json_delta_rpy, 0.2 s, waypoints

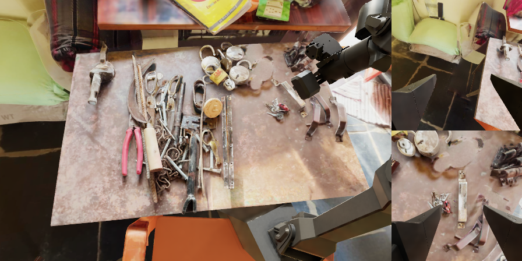R 345 -556 101, 30 4 -95, 13 -99 0, 65. L 360 314 277, 77 1 -64, 1 -100 0, 86. Camera 188 -131 564, 30 -15 -94, -41 -91 1

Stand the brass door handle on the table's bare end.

{"right": {"position": {"x": 1.4, "y": -8.2, "z": -5.3}, "rotation": {"roll": -0.1, "pitch": 0.9, "yaw": 0.0}}, "left": {"position": {"x": 0.0, "y": 0.1, "z": 0.0}, "rotation": {"roll": 0.0, "pitch": -0.2, "yaw": 0.0}}}
